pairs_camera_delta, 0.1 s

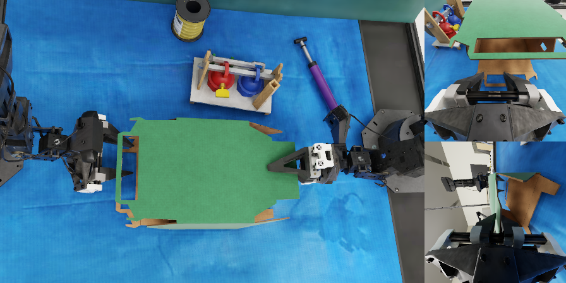R 125 50 829, -100 2 0, 1 30 95, 2. L -176 35 866, 75 17 63, 2 96 -29, 48. Camera 892, 21 -29 -93

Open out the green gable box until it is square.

R: grip=-2 | L: position x=-21 y=+39 z=-47 rotation rx=-0.7 ry=+4.2 rz=-1.9 grip=-9
